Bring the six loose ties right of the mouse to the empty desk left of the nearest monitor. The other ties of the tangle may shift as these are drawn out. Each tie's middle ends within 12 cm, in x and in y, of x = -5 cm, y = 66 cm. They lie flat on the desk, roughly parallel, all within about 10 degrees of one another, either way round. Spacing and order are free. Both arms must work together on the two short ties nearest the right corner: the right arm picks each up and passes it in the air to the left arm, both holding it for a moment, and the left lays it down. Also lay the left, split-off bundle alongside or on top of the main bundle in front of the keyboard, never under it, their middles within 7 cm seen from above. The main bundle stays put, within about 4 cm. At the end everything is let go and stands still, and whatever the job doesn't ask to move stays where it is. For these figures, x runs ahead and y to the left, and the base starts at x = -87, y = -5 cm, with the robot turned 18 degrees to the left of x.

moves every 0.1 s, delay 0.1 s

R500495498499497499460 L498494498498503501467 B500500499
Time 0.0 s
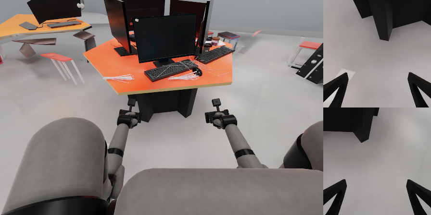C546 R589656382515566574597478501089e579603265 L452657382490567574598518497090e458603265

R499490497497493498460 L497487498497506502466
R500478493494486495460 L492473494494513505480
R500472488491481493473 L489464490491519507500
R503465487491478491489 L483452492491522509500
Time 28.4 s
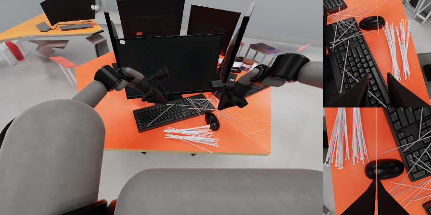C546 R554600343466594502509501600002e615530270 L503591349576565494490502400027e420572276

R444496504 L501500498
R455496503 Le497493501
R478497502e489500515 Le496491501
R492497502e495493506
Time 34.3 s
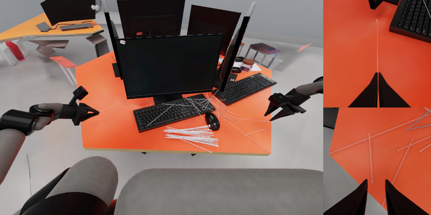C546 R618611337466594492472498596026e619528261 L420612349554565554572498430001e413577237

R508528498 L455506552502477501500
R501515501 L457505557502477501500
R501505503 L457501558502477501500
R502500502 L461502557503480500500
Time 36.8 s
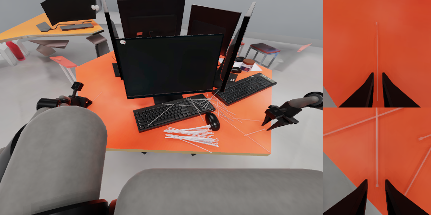C546 R621625335468594490470500596026e619539265 L392627386521564574596500473013e418574271

R498510500 L500488500
R498508499 L501479497
R499506499 L501472495
R499503499500499501474 L506470483500503501514
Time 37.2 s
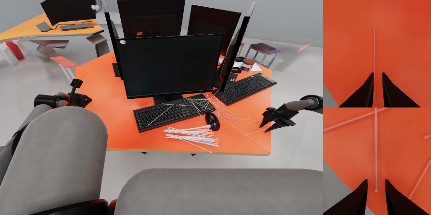C546 R620628336467594490470500596026e619541266 L393619386522563574596500472013e416573268

R499503499500499501474 L514473471499505500514
R498503498499500500488 L525480461499512500508
R498503499 L534487457498517500500
R498500499 L543496455497520499500
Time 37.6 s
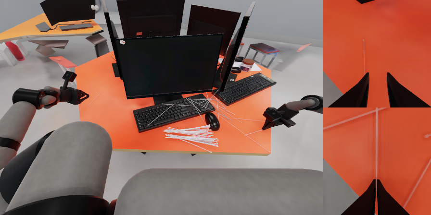C546 R621628336467594490470499595002e618541266 L401605374532562572591501458026e411572255

R498498499 L547498456498521498500
R497487499 L548498457498521498500
R496478498 L548497458498520498500
R489464500500502500498 L549494459499520498500
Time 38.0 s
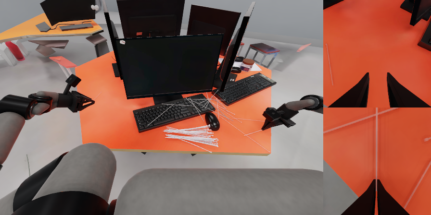C546 R619625335467594489469500595002e619538264 L419601358552562559575500434026e411574242

R482454502500504500498 L548493459500521498500
R466456504500506500498 L550495466500521498500
R457462504500508500498 L551495473500520498500
R445471504500508501498 L556493487500520498500
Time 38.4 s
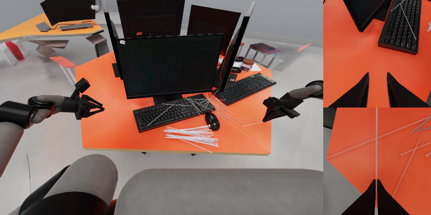C546 R607609337467594492478500597002e618526260 L439598344568560541552499415026e413576237

R440477506500509501498 L559493497501520498500
R438480506500509501498 L562493503501522499500
R437480506500509501498 L561488507502522500500
R436485506500509501498 L559488509502520500500
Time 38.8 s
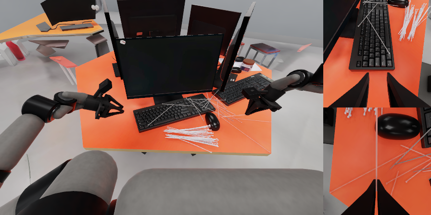C546 R584601340467594497492501600002e617522259 L463597343580557519525496403026e409569245

R433490505500509502498 L559488508503520500500
R431496504500509502498 L558487508503520500500
R431498504499508502498 L557484511504519501500
R429499504499505502498 L562479515505515500500e523524545
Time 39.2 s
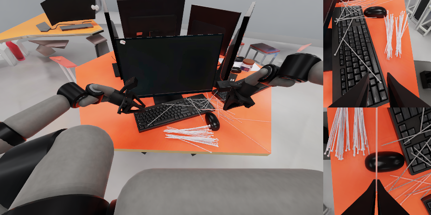C546 R559599343467594502507500600002e615527267 L484598344582557497500495400026e408559262

R429498504499503502498 L566475513505511498500
R440498502 L545482511504505499500
R452498501 L530491506
R475500500 L512497505
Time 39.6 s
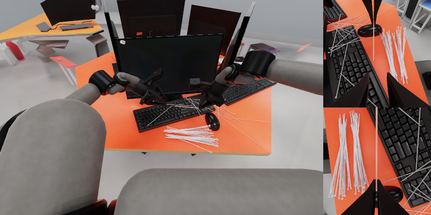C546 R536598345465594502509501600002e610535279 L505591347582556490489500401026e416566274

R490501500 L505499502
L499499503
L499500503
L499500503
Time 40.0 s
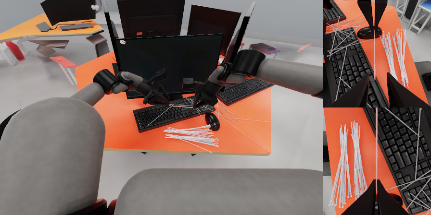C546 R534598345465594503509501600002e608537282 L506591347582556490488499401026e417567276

L499500503
L499500502
L499500502
L499500502
L499500502
L499500502
hold
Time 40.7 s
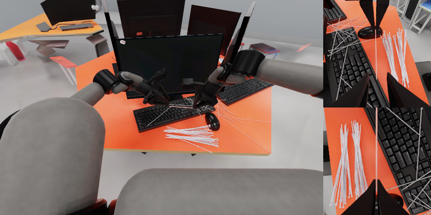C546 R534599345465594502509501600002e608537283 L506591347582556490489499401026e417567276

hold
L502503501
L505506500
L512513499500499499500
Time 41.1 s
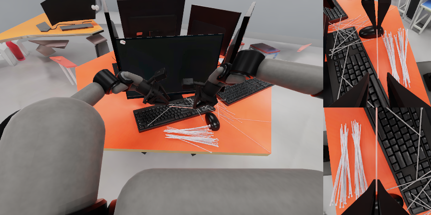C546 R534599345465594502509501600002e608537283 L507592348582556491489500401026e418568276

L517518499
L517517499500499499500
L514515499
L508509499
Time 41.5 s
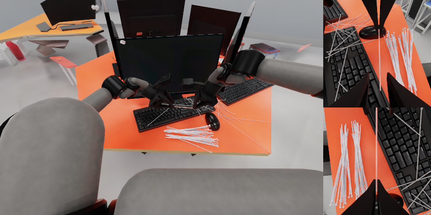C546 R534599345465594502509501600002e608537283 L512598348583556493491502400026e420571277

L504504499
L501502500499499500474
L501502499499499500474
L501501498500500500488
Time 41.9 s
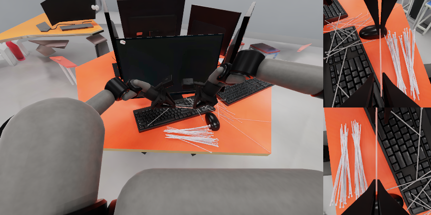C546 R534599345465594503509500600002e608537283 L513599348583556493492501400002e421572277

L501501499
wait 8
R500499500500500500525
R500499500500500500525
R500499500500500500518
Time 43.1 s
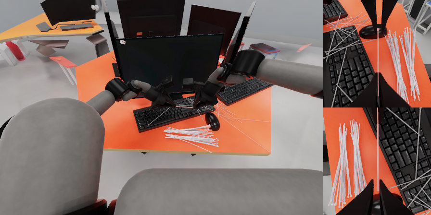C546 R534599346465594503510501600024e608537283 L513599348583556494492501400001e421572277

hold
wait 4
R501500500
R512497499501501500500 L495499500
R523495497 L490498501
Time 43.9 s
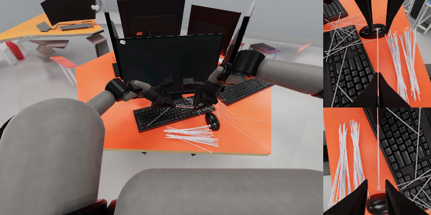C546 R535598345466594503510500600026e610535280 L513599348583556494492501400001e420571276

R541497494501507502500 L469498501
R552500489501513504500 L451499500
R559509481502518505500 L436506498498494501500
R559514477503520505500e509458445 L432512494497489501500
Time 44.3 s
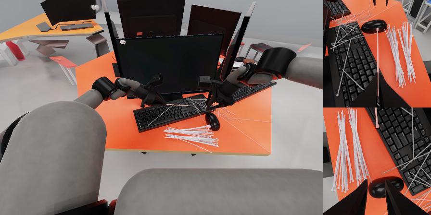C546 R552596341461591512524497597026e615526266 L496597349584555496494502400001e414565269

R558516475502521505500 L431516492498483501500
R558513476503521506500 L433515490498479501500
R560509480505521505500 L433519488497478502500e497367506
R560513475503522505500 L433524484495477501500e511366519
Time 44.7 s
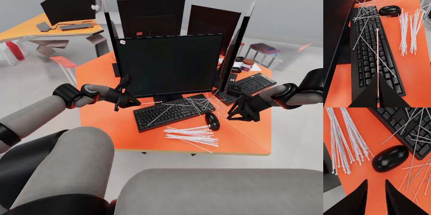C546 R573602332458586528549495587026e615512249 L469598350581556518519505402001e406555255

R559512473502522505500e487478471 L426526482496472498500e518363527
R557506475503521506500e485485472 L419525481497468497500e520357535
R556504484507520505500e485493477 L412525481497466497500e519351549
R560505488509520504500e487499481 L417522482496469497500e516345570
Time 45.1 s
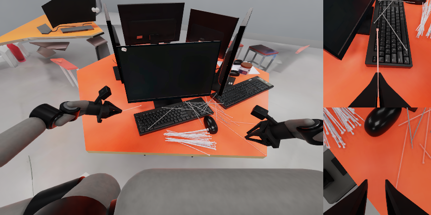C546 R596613320459581541571500570026e617508244 L442610345569556546554502416001e410558239

R543514489504514502500e492511488 L435510501498475499500e507347592
R518520493502508503500e494523490 L442497522502476501500e500355605
R504522490499504502500e491527483 L452501539501477501500e495381606
R502520484496502501500e487526473 L460506550500478501500e493417596
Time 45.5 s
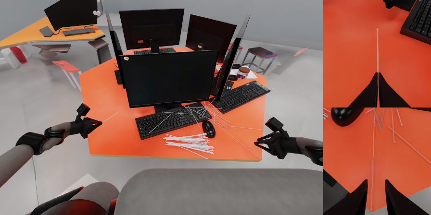C546 R607629314464578552581498559026e618516243 L417627345550555567581498442001e410559236

R500508490e483521464 L464505558500479503500e494466573
R501502499e481521463 L455498570502475504500e498525540
R503501504e483522465 L460508565503481504500
R503502505e486521470 L482535543498489501500e509606502
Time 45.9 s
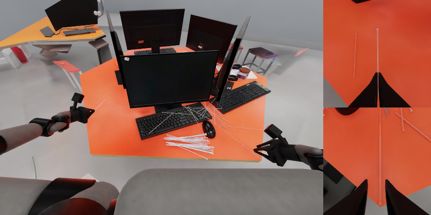C546 R606631310463579549581501559026e618518242 L402625372527552581595501468001e411550261

R504503505e488520476 L489546520495494501500e506615480
R505504503e491517481 L499527518e499621457
R504503505e494513488 L504516512e491617442
R504503504 L500515504e489612437
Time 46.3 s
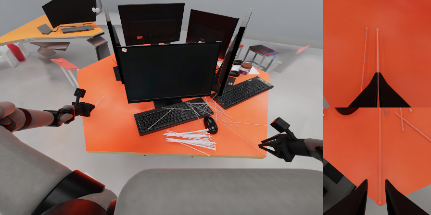C546 R608622316463579549580500560026e616512242 L400630380522557579596499473001e416547277

R501504501e499504501 L496512500e491601440
R502505501e501499509 L494512497e496589449
R503511491e502494513 L497508498e501577459
R503518478493500498500e503492513 L498508498e505564469
